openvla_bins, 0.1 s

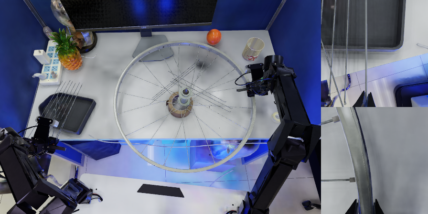R 394 -67 920, 3 12 99, 99 -13 -1, 13. L -412 131 838, 16 -7 98, 97 21 -14, 1. Camera 886, -2 -41 -91

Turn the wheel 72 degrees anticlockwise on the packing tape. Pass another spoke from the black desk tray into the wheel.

127 123 131 128 126 123 0 128 128 128 128 128 128 0
